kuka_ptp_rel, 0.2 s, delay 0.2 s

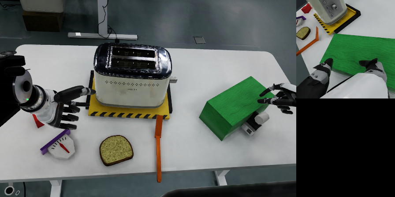R joints 89 -69 -25 114 -26 -28 -20, 421 -266 149, 32 74 -59, 74 -58 -33, 45, tips 25 124 186, 28 184 203, 3 129 154, -17 138 147, -37 148 142. L joints -117 67 40 -103 -33 13 39, 396 240 183, 44 -84 -30, 3 35 -94, 45, tips -27 98 198, -31 176 207, -4 124 152, 14 136 145, 32 148 139. Camera -3 196 690, 62 -16 -77, -11 -99 12

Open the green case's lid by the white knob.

R: PTP_REL {A1 2.99, A2 0.29, A3 -1.51, A4 2.72, A5 -3.89, A6 2.32, A7 -7.87}
R: GRIP(50.5)
L: GRIP(43.8)
